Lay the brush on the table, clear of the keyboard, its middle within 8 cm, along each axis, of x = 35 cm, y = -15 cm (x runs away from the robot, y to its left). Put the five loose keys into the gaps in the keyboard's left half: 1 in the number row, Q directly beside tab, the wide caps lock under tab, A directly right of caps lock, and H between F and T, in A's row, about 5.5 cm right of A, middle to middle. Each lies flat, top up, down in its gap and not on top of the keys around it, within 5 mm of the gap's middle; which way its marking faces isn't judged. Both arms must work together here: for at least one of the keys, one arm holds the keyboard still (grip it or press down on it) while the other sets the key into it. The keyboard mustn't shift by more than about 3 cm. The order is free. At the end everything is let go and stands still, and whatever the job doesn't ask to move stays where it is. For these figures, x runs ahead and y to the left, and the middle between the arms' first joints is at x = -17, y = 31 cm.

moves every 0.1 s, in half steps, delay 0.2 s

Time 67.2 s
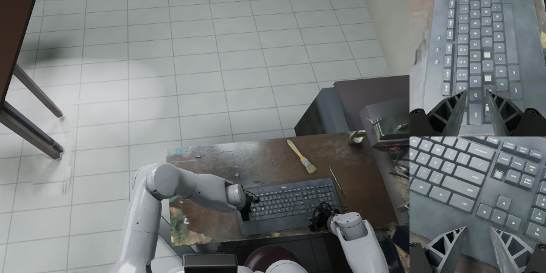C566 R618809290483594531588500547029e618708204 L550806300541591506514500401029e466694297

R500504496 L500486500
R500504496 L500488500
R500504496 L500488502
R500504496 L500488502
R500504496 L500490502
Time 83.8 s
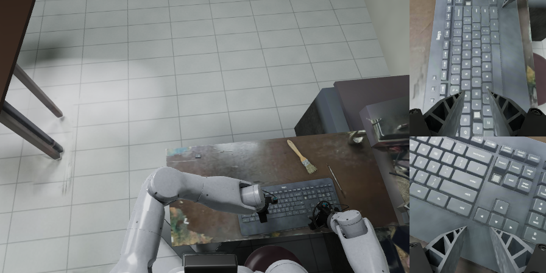C566 R618809291483594531588500547029e619708205 L565799297541591506514500401029e467705296

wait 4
L496498520500492498500e490502501
L481498570501468494500e472510503
L447500639499438492500e447516505
L400506689496414496500e427524502
L345514711496398500500e414528497
L294526698494392503500e406528492
L260536662489394507500e407526486
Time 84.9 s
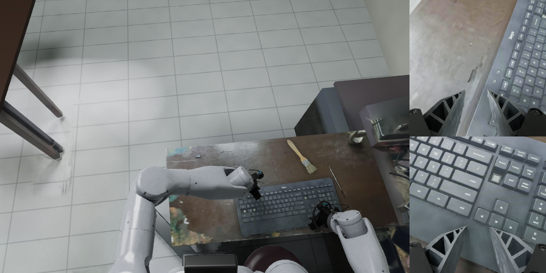C566 R618809291483594531588500547029e619708205 L547800332535590528568497426029e456709296

L261538614489406509500e418522481
L298532567489426511500e435516483
L370522529491454507500e461510488
L449508511498482502500e485504494
L488502503
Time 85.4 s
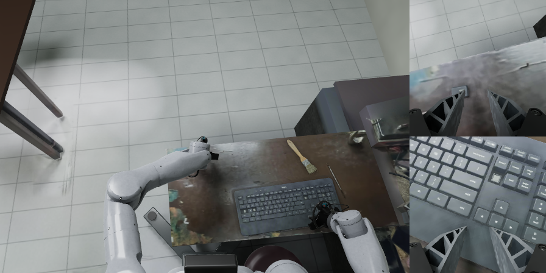C566 R618809291483594531588500547029e619708205 L495808359503594534600500492029e439713293

hold
hold
hold
hold
hold
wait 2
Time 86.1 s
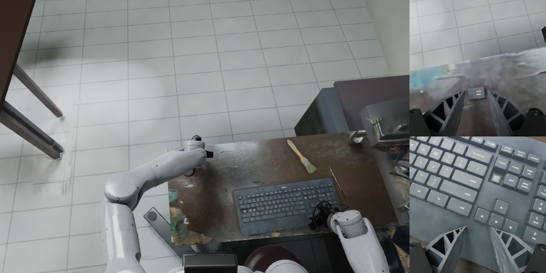C566 R618809291483594531588500547029e619708205 L494808359502594534600500493029e438714292

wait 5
L500510500500488500508
L502520502500478500508
L504526498498486500500
L502526496
L500516498
L500508498
L500502500500500500482
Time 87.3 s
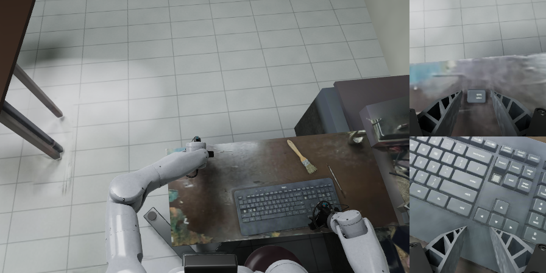C566 R618809291483594531588500547029e619708205 L494812359499594534600500503037e440717292

L500502500500500500482
L500502500500500502490
L498502498500500502495
L498502498500500500495
L500502498500500500495
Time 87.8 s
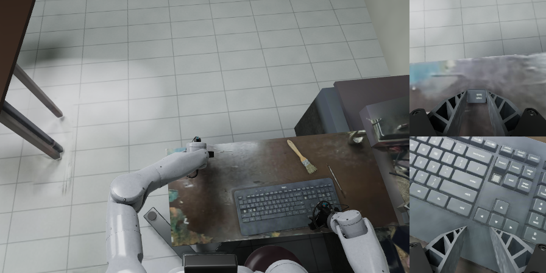C566 R618809291483594531588500547029e619708205 L495812360499594534600500503024e441717292

L500490500500500500505
L500478500
L500468502
L502464504
L502464504
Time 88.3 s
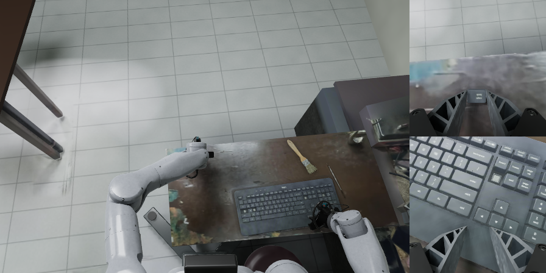C566 R618809291483594531588500547029e619708205 L494810359499594534600500503024e440716292

L502472504
L502472504
L502470502
L504466504
L502464504
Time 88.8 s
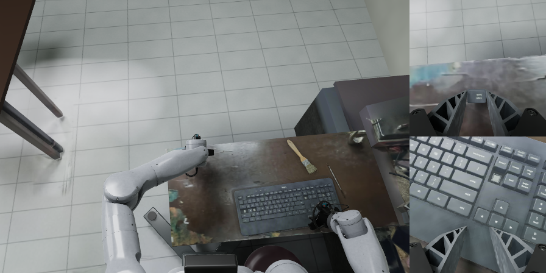C566 R618809291483594531588500547029e619708205 L494803359499594534600500503024e437713293

L502464504
L502472504
L502484502
L502492502
L502496502
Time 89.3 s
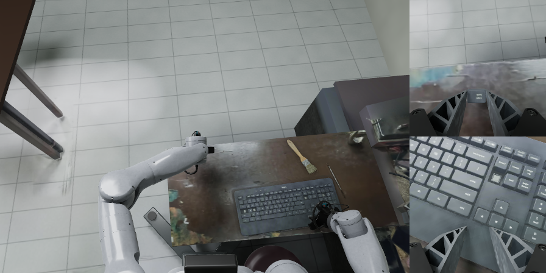C566 R618809291483594531588500547029e619708205 L494797359499594534600500503024e435710293

L502496502
L502494504
L502494502
L502496502
hold
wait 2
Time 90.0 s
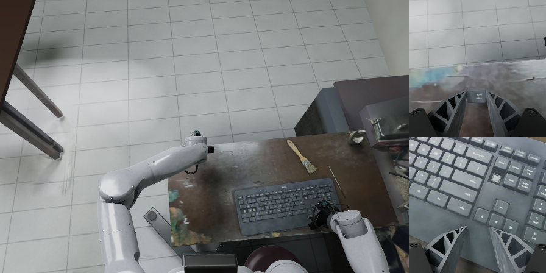C566 R618809291483594531588500547029e619708205 L495797359499594534600500503024e437710293

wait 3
L508500497e506500503
L536502486e517500506
L572506467500500496500e535500510
L602508446501500494500e549500511
L619508424500500496500e563498513
L629510403500500496500e575498510
L627512385500500496500e582496507
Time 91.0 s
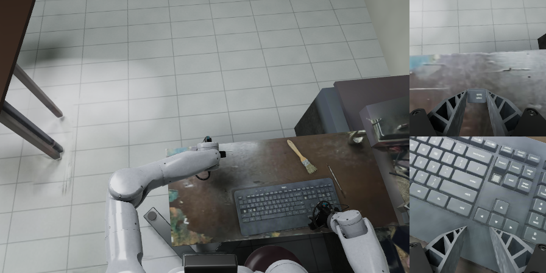C566 R618809291483594531588500547029e619708205 L513798350501594535600496507024e446710295

L614512371498500498500e584494503
L597512363498500502500e587494497
L577512363497498506500e585494491
L558512367497498506500e580494488
L539510381499498506500e570492485
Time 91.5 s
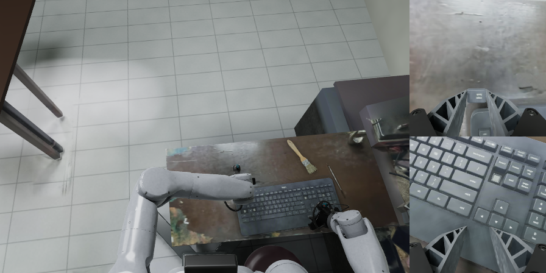C566 R618809291483594531588500547029e619708205 L540801318500594534599495512024e465708295

L523508400499500506500e558492486
L512506425501500506500e543494488
L505504456e527498491
L502502482e510500497
L498502496
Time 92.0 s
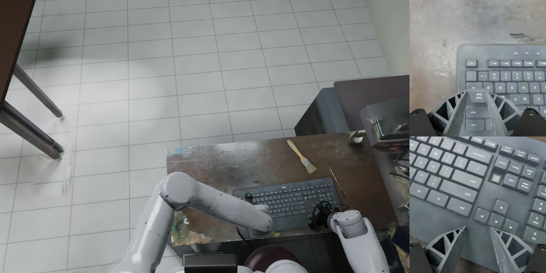C566 R618809291483594531588500547029e619708205 L546802296496594534599499515024e478707293

hold
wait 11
R500502498 L500504498
L500508498
L500508500
L500508502e492522497
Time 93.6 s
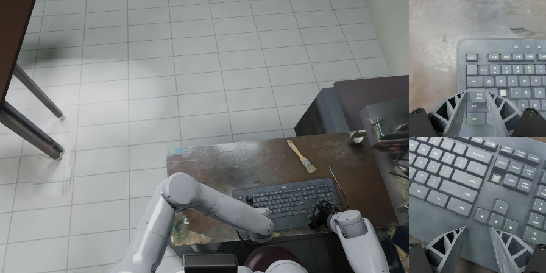C566 R618809291483594531588500547029e619708205 L545803295495594534599500514024e479708292

R500502500 L502508500e492524497
L500510496
L500508500
L500506504
L500508504
